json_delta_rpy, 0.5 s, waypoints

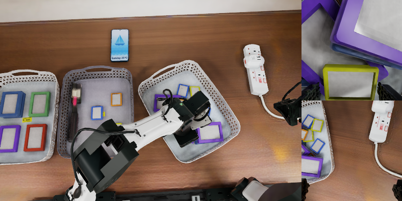R 241 -373 262, 53 23 -82, 25 -96 -11, 88. L 217 -94 41, -3 -21 -98, -91 -39 12, 57. Camera 16 28 905, 36 -1 -93, -4 -100 -1

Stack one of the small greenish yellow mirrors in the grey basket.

{"right": {"position": {"x": 0.3, "y": -0.1, "z": -0.4}, "rotation": {"roll": -0.2, "pitch": 0.1, "yaw": 0.1}}, "left": {"position": {"x": 1.0, "y": 3.4, "z": 29.8}, "rotation": {"roll": 0.2, "pitch": 0.1, "yaw": 0.1}, "grip": 0.19}}
